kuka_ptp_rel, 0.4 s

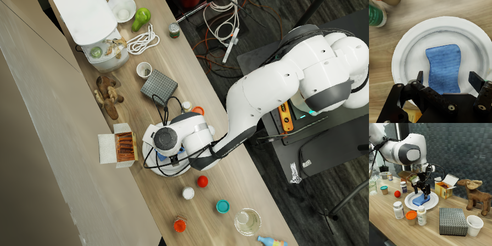R joints 2 26 2 -112 -2 138 5, 615 38 41, -1 1 -100, 2 100 1, 83. Camera 592 142 1321, -4 -14 -99, -95 32 0

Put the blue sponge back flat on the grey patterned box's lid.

PTP_REL {A1 0.03, A2 0.67, A3 -0.05, A4 0.10, A5 -0.01, A6 0.58, A7 0.00}
GRIP(82.4)
